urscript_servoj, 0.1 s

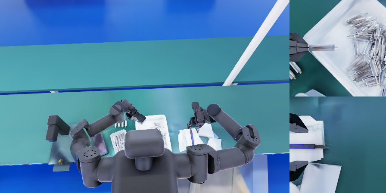R joints -40 -73 56 -99 -131 62 -54, 331 -369 94, 0 1 -100, 0 -100 -1, 58. L joints -48 35 -68 -104 -33 18 -85, 410 65 112, 2 -14 -99, -73 67 -11, 3. Camera -119 -12 1290, 52 0 -85, -4 -100 -2
servoj([-0.6965, -1.2709, 0.9692, -1.7255, -2.2855, 1.0746, -0.9459]) # right
rq_move(116) # right
servoj([-0.8422, 0.6119, -1.1820, -1.8224, -0.5723, 0.3152, -1.4775]) # left
rq_move(248) # left

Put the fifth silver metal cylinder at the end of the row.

rq_move(115) # right
servoj([-1.0070, 0.5933, -1.2323, -1.5241, -0.4655, -0.2241, -1.4767]) # left
rq_move(255) # left
